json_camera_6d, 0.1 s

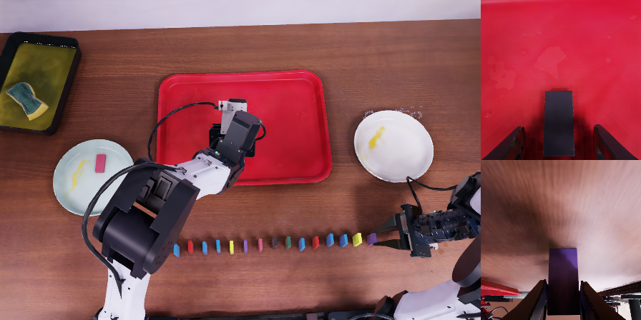R 293 165 863, -68 29 68, 5 94 -35, 19. L -15 -76 980, 2 -44 90, 100 3 -1, 46. Camera 902, 0 -36 -93
{"right": {"position": [0.293, 0.165, 0.863], "rotation": [0.735, 0.199, 0.648, 0.054, 0.935, -0.349], "gripper": 0.019}, "left": {"position": [-0.015, -0.076, 0.980], "rotation": [0.021, -0.899, -0.438, 1.000, 0.029, -0.012], "gripper": 0.046}}

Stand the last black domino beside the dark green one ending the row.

{"right": {"position": [0.292, 0.167, 0.866], "rotation": [0.726, 0.216, 0.653, 0.055, 0.928, -0.367], "gripper": 0.013}, "left": {"position": [-0.016, -0.074, 0.983], "rotation": [0.026, -0.903, -0.429, 0.999, 0.031, -0.006], "gripper": 0.040}}
